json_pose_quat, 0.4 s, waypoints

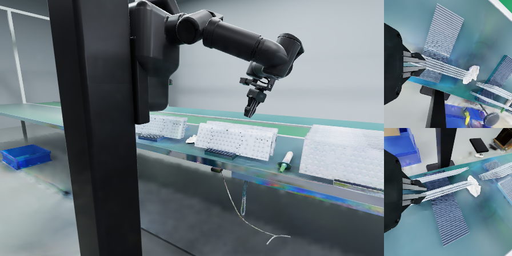R 353 -318 174, -18 31 -93, 90 -32 -28, 11. L 352 278 170, -13 -31 -94, -88 -40 26, 10. Camera -649 -621 321, 83 52 -21, 54 -84 0
{"right": {"position": [0.353, -0.318, 0.174], "rotation": [0.182, -0.812, -0.554, -0.011], "gripper": 0.011}, "left": {"position": [0.352, 0.278, 0.170], "rotation": [0.170, 0.835, -0.522, 0.026], "gripper": 0.010}}

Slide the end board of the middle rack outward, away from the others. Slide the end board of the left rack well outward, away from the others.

{"right": {"position": [0.387, -0.276, 0.152], "rotation": [0.198, -0.707, -0.657, 0.171], "gripper": 0.010}, "left": {"position": [0.384, 0.256, 0.148], "rotation": [0.197, 0.726, -0.640, -0.159]}}
